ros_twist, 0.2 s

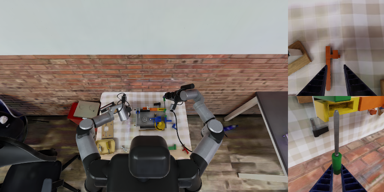R 555 -176 205, 26 48 -84, 0 87 50, 16. L 516 156 74, 50 3 -87, 0 -100 -3, 33. Camera 25 -4 1296, 45 0 -89, -1 -100 0

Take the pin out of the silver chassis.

right_twist: {linear: {x: 0.003, y: 0.000, z: 0.001}, angular: {x: 0.00, y: 0.00, z: 0.00}}
right_gripper: {position: 0.013}
left_twist: {linear: {x: 0.000, y: 0.000, z: 0.000}, angular: {x: 0.00, y: 0.00, z: 0.00}}
left_gripper: {position: 0.032}
